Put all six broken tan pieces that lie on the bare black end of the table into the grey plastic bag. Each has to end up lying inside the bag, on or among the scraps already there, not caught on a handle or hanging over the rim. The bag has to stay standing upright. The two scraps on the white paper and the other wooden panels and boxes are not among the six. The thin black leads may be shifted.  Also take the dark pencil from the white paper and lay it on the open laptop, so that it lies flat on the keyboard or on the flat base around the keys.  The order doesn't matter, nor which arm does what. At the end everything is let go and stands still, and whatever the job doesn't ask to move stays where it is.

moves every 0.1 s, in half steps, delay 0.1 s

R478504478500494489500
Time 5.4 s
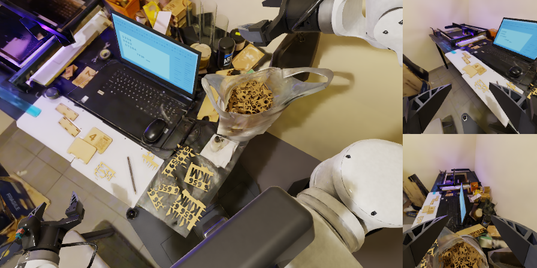C571 R530599351438559552564499577089e631583276 L404664258473559576594499534090e485651168

R459508456500490478500
R454506454500486478500
R454504454498486479500e473472562
R450506451497486477500e467444558
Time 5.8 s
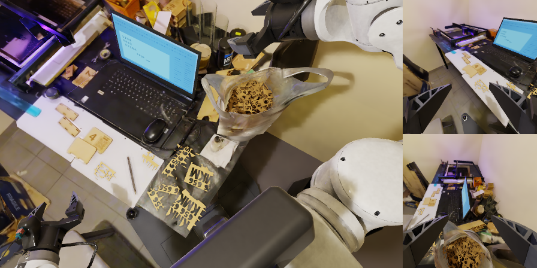C571 R523601343444567548559492580089e628581285 L404664258473559576594499534090e485651168

R454506454500486478500
R454506454500484478500
R449506449497482477500e452400526
R454506456498484479500e452378498
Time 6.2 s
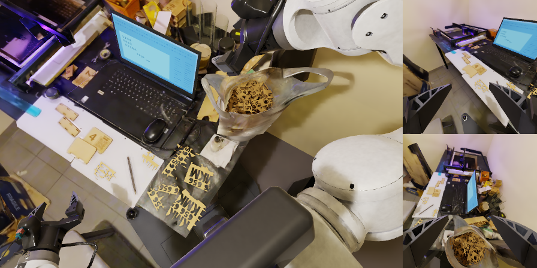C571 R514602334450576542549485586089e621568295 L404664258473559576594499534090e485651168

R454512456499484477485e439372488
R456518455498484475485
R464516463498486479492
R465522462499484481500
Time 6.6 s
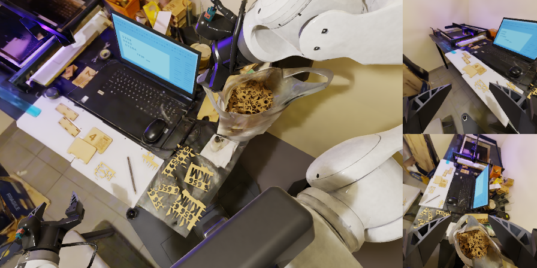C571 R505605324458584535536480591075e608545294 L404664258473559576594499534090e485651168

R461532457498480479500e421422484
R466530464499484481500e425430479
R472536473501484482500
R469546465497480482500
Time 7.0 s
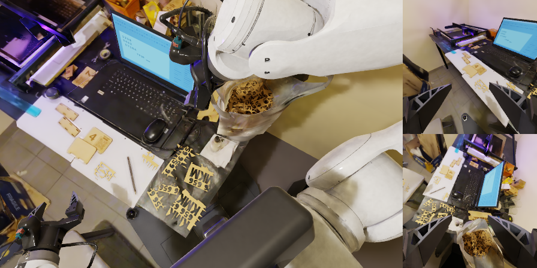C571 R498611316466590529522478595075e594532292 L404664258473559576594499534090e485651168

R471546466498482484500e426466499
R475550471498482486500e427468495
R481560475498480486500
R481566473498480486500
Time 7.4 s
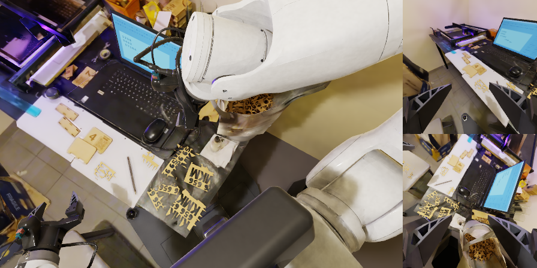C571 R492621310473593523506478597075e580527293 L404664258473559576594499534090e485651168

R486540482499488492500e447488497
R489540483499488492500e449488492
R488554486501484491500
R487570479497482488500
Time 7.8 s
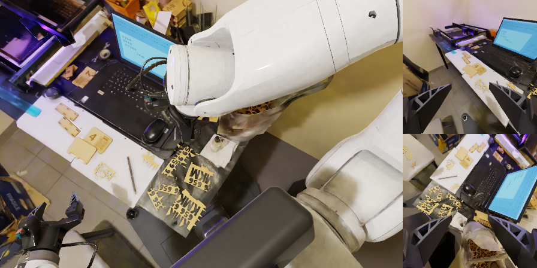C571 R489631306477595520493478597075e568525295 L404664258473559576594499534090e485651168

R492546486497488493500
R491544484498488494500e450504505
R485556480499484492500e434510507
R489570478499482487500
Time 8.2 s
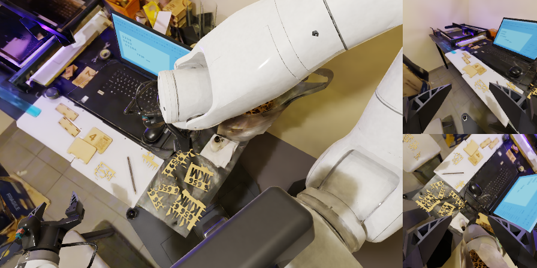C571 R487642302480597516482480596075e557527298 L404664258473559576594499534090e485651168

R490544485497488493500
R490544487498488494500
R484558483499484492500
R488570475496480489500
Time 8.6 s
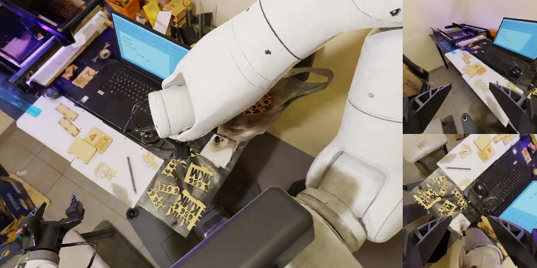C571 R485653299485598513471482594075e546531301 L404664258473559576594499534090e485651168

R490542485498486494500
R490544487498488494500
R484558483497484493500
R488570475496482491500
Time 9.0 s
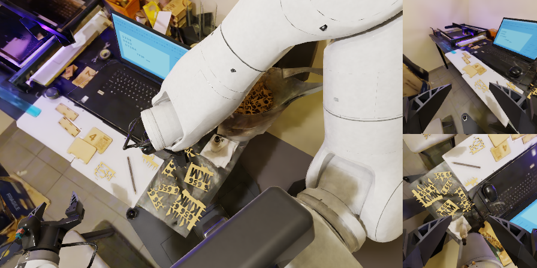C571 R482664296488599510459486590075e535538304 L404664258473559576594499534090e485651168

R492544486498488494500
R492544486496488495500
R485558484495484493500
R488570477494480491500e439550492
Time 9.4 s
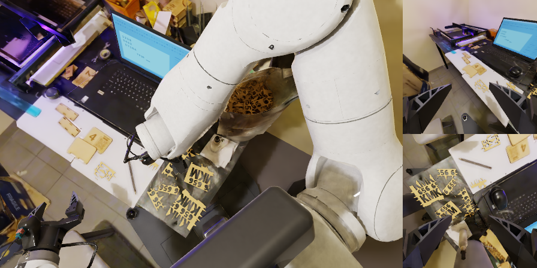C571 R480675292492599507449490585075e526545305 L404664258473559576594499534090e485651168

R490546485498488494500e459530489
R493546488498490494500
R490558485496484495500
R490566480495484493500
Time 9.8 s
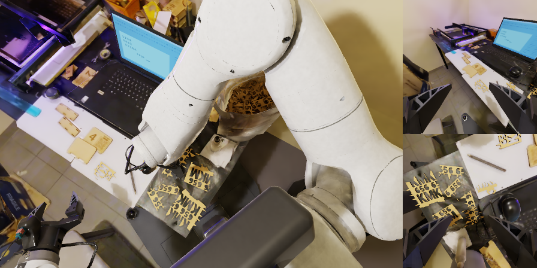C571 R478686289496600503440495580075e517554304 L404664258473559576594499534090e485651168

R492544486498490494500
R493536492499494498500
R494538496499494498500
R498536494
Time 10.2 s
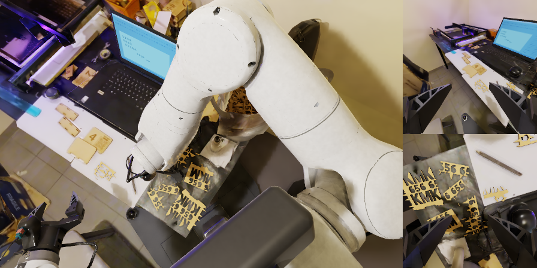C571 R476696286499600502434498575075e511562303 L404664258473559576594499534090e485651168

R498528494497496499500
R497524497
R499520498
R499516498500498500500
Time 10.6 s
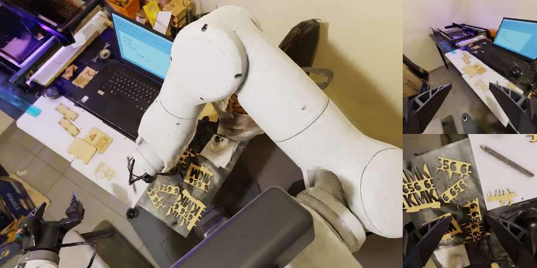C571 R476701285500600500432499574075e508567302 L404664258473559576594499534090e485651168

R497512499
R497512499
R497512499500498500500
R499512498
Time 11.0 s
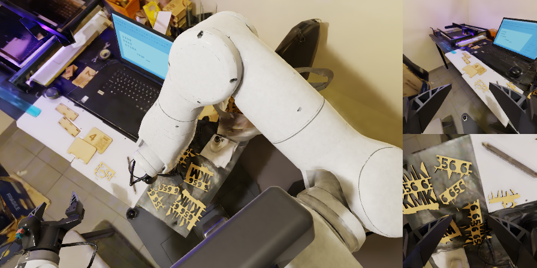C571 R476704285500600500432499573075e507569302 L404664258473559576594499534090e485651168

R499510498
R499506498
hold
hold
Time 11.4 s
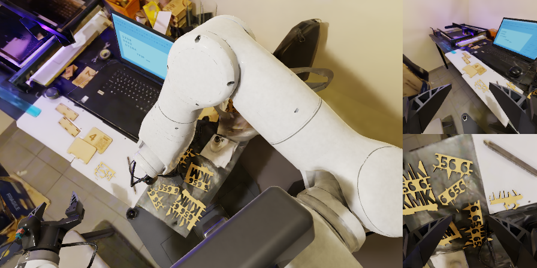C571 R476705285500600500431500573075e507570302 L404664258473559576594499534090e485651168

hold
R498506501
R499510503
R501510502
R501510502
R501512502
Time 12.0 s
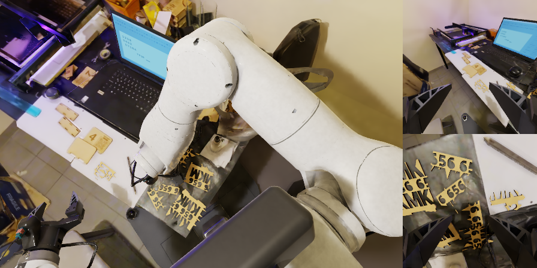C571 R476707285500600500431499573075e506572302 L404664258473559576594499534090e485651168

R501512502
R501512502
R501512502
R501510502
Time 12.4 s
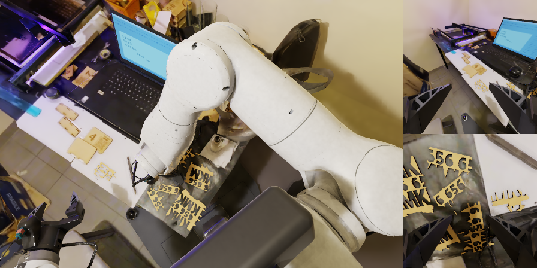C571 R476709285500600500431499573075e506574302 L404664258473559576594499534090e485651168

R500510500
R500510500
R500510500
R500508500
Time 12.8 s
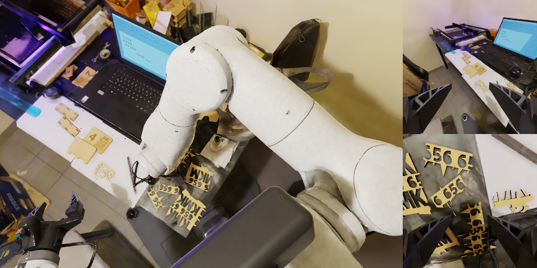C571 R476711285500600500431500573075e505575302 L404664258473559576594499534090e485651168

R500506500
R500504500
R500504500
R500504500
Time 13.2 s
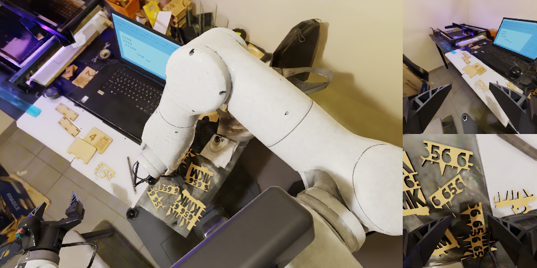C571 R476712285500600500431499573075e505576302 L404664258473559576594499534090e485651168

R500504500
R498504501
R500500500
hold
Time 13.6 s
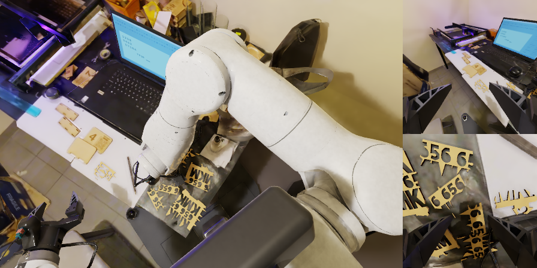C571 R476712285500600500431500573075e505577302 L404664258473559576594499534090e485651168

R500498500
R500496500
hold
hold
